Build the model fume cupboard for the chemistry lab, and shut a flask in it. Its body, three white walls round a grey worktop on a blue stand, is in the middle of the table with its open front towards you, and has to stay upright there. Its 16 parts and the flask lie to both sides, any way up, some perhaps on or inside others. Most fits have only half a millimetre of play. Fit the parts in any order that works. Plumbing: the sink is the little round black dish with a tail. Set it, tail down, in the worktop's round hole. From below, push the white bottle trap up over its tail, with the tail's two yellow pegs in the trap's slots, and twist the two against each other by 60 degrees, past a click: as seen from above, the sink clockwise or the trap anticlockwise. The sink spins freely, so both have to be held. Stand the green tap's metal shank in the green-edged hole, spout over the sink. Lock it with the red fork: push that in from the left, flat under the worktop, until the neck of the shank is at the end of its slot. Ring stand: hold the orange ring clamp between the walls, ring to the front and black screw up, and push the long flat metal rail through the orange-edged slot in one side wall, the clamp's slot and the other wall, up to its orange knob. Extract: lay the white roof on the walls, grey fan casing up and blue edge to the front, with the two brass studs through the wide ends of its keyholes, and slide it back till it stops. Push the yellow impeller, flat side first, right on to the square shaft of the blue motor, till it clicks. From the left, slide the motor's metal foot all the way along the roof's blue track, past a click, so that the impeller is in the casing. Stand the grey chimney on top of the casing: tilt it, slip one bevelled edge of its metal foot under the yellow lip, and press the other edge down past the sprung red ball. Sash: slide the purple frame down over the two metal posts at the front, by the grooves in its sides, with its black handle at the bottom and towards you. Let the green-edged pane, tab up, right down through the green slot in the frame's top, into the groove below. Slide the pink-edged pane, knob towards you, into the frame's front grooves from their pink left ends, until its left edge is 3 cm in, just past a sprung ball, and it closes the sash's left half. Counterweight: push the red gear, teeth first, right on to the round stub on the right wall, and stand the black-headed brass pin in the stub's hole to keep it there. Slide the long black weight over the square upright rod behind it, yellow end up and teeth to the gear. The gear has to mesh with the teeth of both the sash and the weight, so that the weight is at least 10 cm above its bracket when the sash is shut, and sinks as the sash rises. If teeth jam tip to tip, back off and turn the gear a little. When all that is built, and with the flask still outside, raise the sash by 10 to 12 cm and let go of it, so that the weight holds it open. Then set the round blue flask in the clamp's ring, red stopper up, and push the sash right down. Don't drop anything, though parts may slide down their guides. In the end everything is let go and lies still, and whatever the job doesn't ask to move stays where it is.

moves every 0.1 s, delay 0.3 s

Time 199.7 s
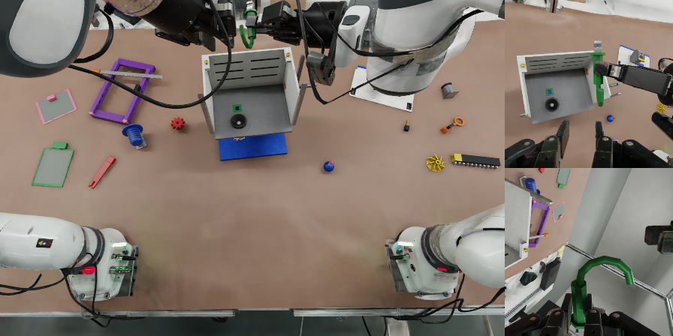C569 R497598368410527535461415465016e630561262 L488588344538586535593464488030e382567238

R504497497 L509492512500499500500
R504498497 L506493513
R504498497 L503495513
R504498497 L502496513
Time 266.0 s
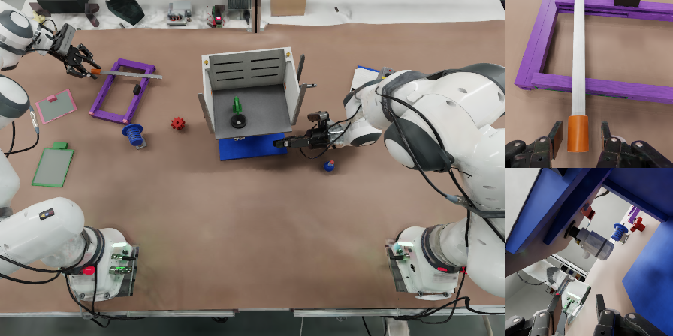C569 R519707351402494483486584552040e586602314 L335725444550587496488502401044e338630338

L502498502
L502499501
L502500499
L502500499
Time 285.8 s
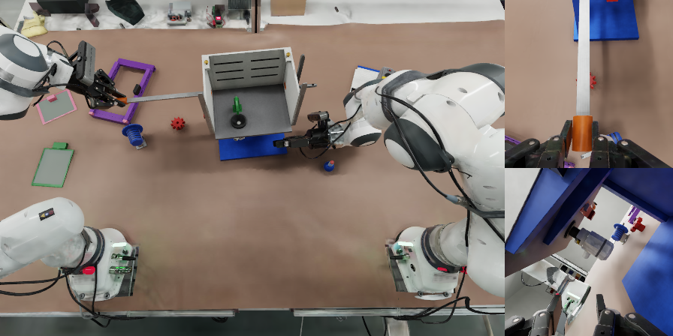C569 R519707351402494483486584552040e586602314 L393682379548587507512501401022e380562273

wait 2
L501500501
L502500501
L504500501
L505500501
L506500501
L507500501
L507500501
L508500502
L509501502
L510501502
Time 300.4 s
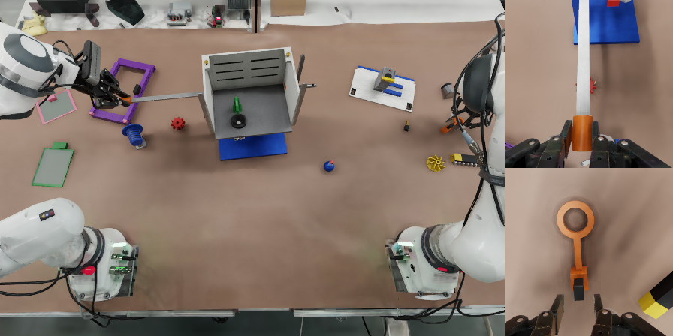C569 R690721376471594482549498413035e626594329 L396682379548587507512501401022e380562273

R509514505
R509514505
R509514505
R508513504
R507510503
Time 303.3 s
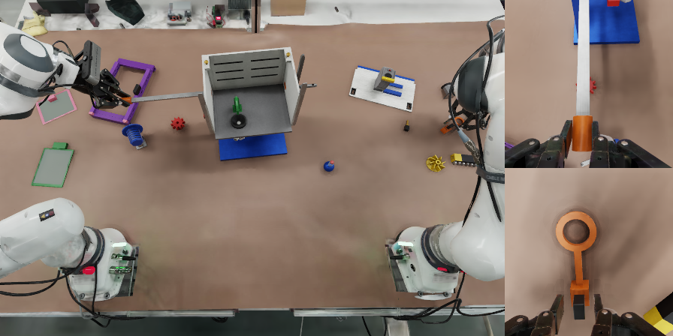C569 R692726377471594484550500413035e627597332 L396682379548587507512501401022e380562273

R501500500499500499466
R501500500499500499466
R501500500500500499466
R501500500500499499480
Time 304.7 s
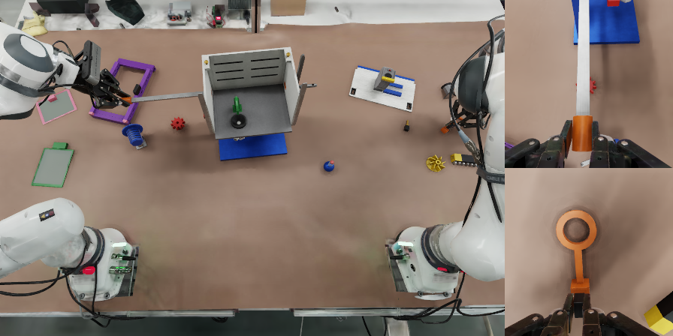C569 R692725377472595484549500413012e627597331 L396682379548587507512501401022e380562273

hold
R499488500
R499476500500498500490
R494471505500492502490
R486469509501486504490
R480471513501479505490
R480474515501475506490
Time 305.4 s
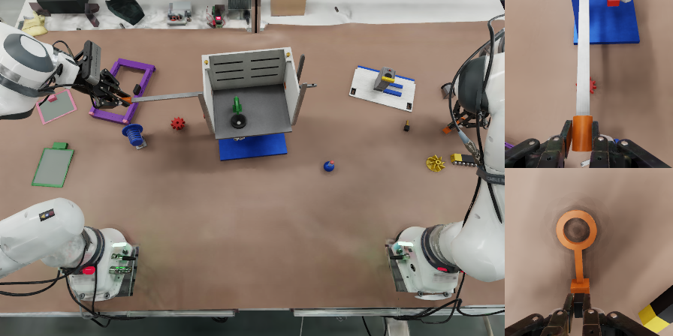C569 R693723376474595482551498414012e626596331 L396682379548587507512501401022e380562273

R480475516501474506490
R480477517501473506490
R477476514501473506490
R473475512501473506490
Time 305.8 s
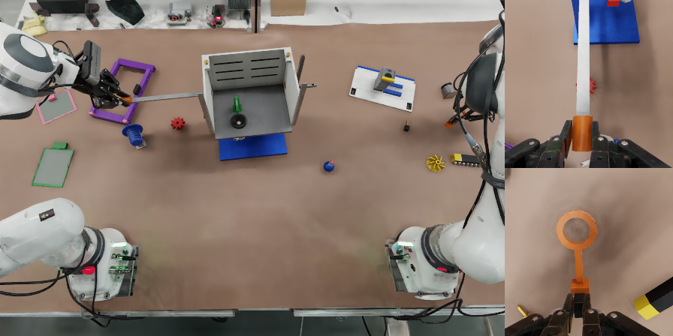C569 R689715378476594478567500426012e625591327 L396682379548587507512501401022e380562273

R464470507501473506490
R456465502501473506490
R446459495501473507490
R439455488502474507490
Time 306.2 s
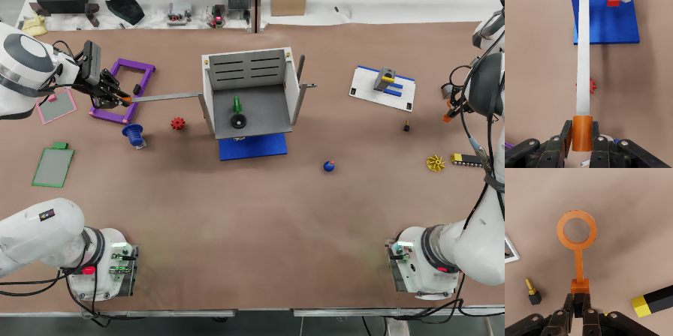C569 R682708381480594471587503450012e623587323 L396682379548587507512501401022e380562273

R434453481502476508490
R432452477502477508490
R431452475502477509490
R432452475502478509490
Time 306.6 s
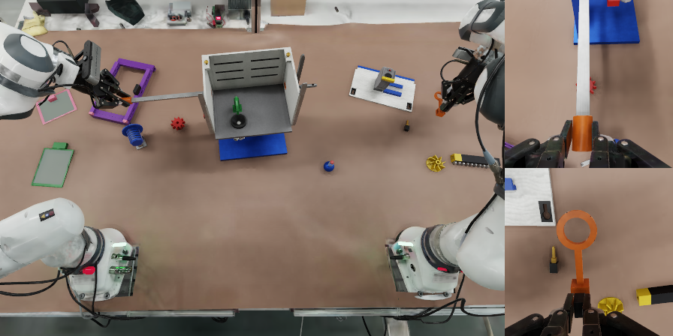C569 R667698380487593466597505476012e621579312 L396682379548587507512501401022e380562273

R432451476502479509490
R432450476502480508490
R432449477503481508490
R432448478503481508490
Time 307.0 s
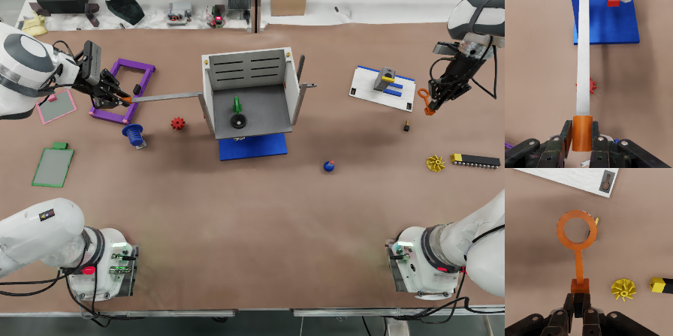C569 R648686374492593464599510503012e627568295 L396682379548587507512501401022e380562273

R433447478503480508490
R435446478502480507490
R438447479502480506490
R440448480502480504490
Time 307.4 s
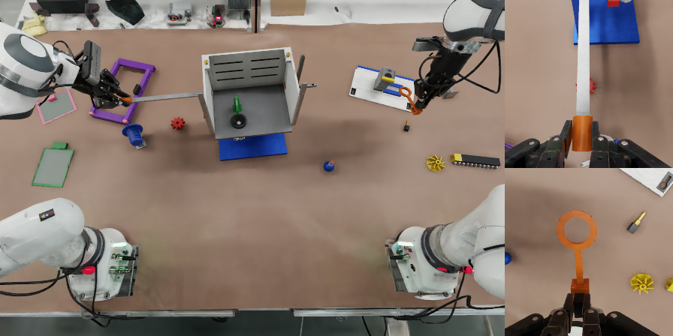C569 R628673367494593464595516526012e641563283 L396682379548587507512501401022e380562273

R441448481502479503490
R441447483502479502490
R441447484503478502490
R442447484503477503490
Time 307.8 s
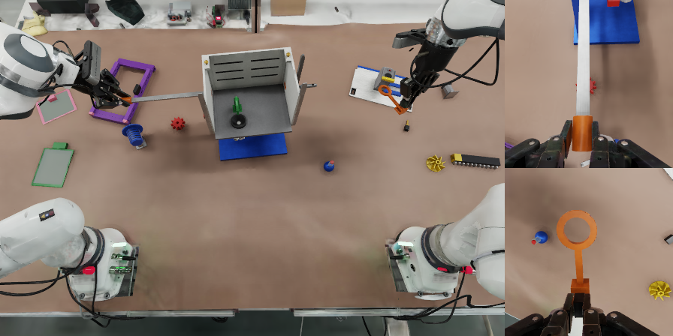C569 R610663361495593464587522544012e649563277 L396682379548587507512501401022e380562273

R441447484502477503490
R441446483501477504490
R438446482501477504490
R435447482500478504490
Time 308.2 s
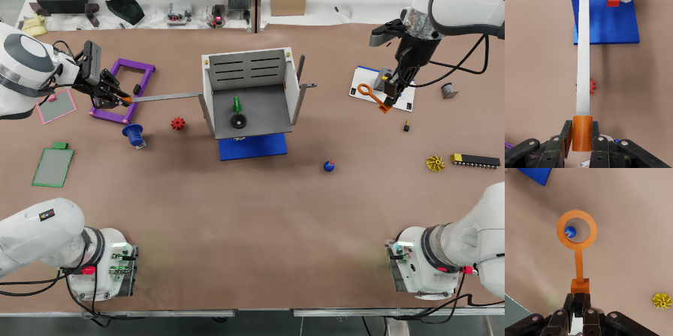C569 R590649354502594467571522566012e649563276 L396682379548587507512501401022e380562273

R433448482500478504490
R431451483499477503490
R432455487500476502490
R432459490500475501490
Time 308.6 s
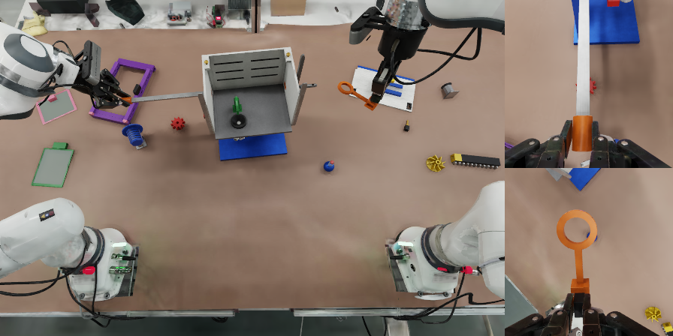C569 R573634348505596471552522582012e645562276 L396682379548587507512501401022e380562273

R445470496499479500490
R458480500499484500490
R470488502498488500490
R477491502498491500490
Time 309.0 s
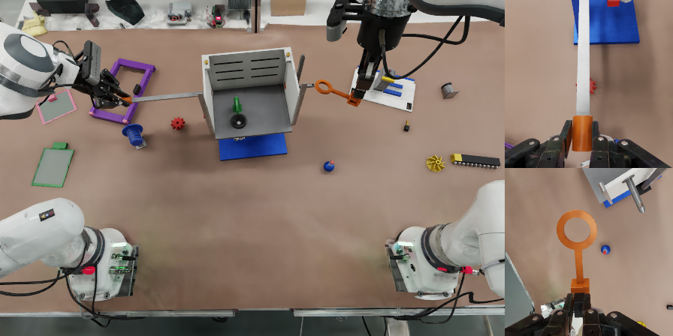C569 R557622343508597476530521593012e637562277 L396682379548587507512501401022e380562273

R480491499497492500490
R480490498497493500490
R479490497497493500490
R480492497497495500490
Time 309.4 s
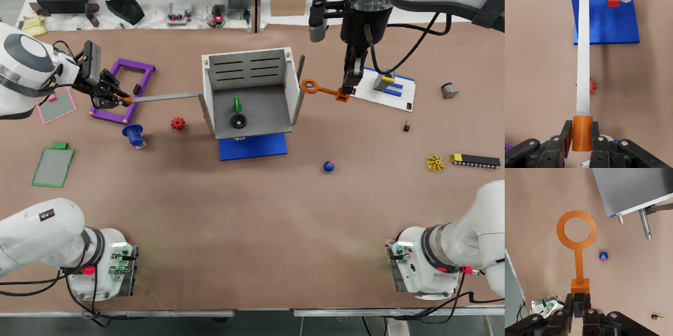C569 R552621344510597478519520596012e630562278 L396682379548587507512501401022e380562273

R482494497497496500490
R484496497497498500490
R486496497497499499490
R487496497497499499490
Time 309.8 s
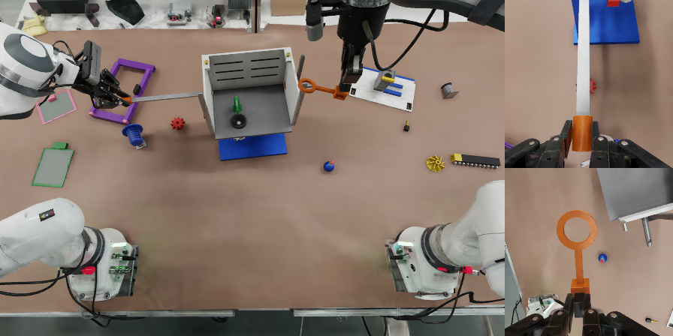C569 R551619344511597479515520597012e628563278 L396682379548587507512501401022e380562273

R487496497497499499490
R488497499
R490498502
R494499504
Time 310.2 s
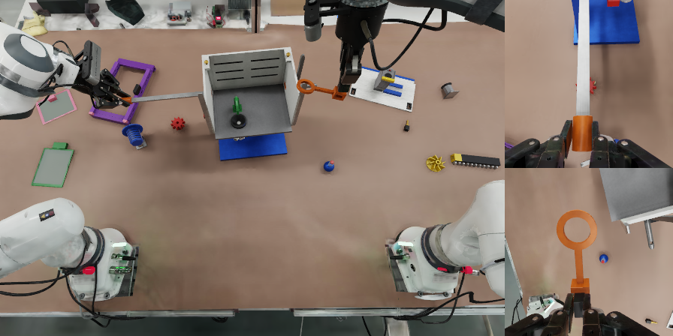C569 R550619343511597477513521597012e627563279 L396682379548587507512501401022e380562273

R498499503
R501498502
R503497499
R503498498
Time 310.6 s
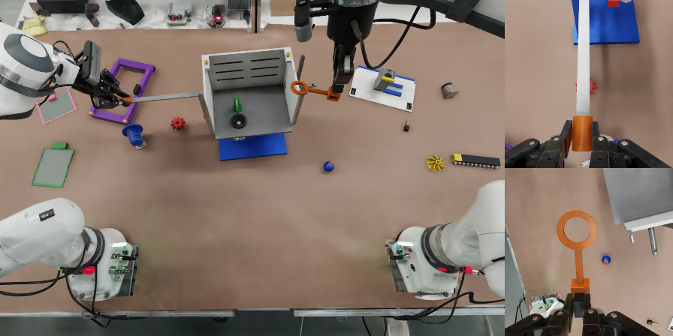C569 R546619343513596476513522597012e623564279 L396682379548587507512501401022e380562273

R502499497
R502499497
R502499496
R502499497
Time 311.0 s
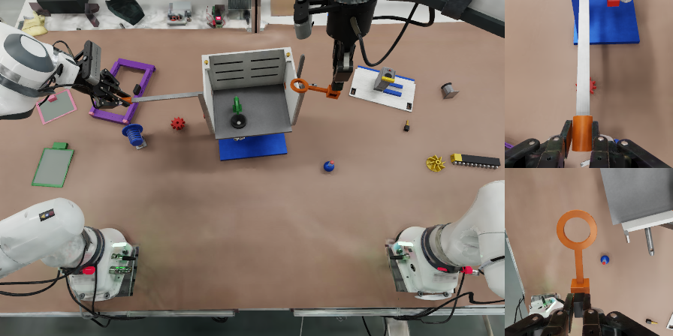C569 R546618344513596477513522597012e622564280 L396682379548587507512501401022e380562273

R502500497
R502500497
R502501497
R501502498
R501502498
R500502499
hold
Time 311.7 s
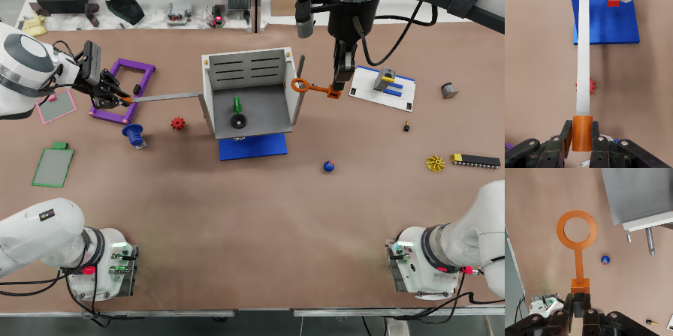C569 R547618344512596476513522597012e622564279 L396682379548587507512501401022e380562273

hold
R498500502
R498500502
R498500502
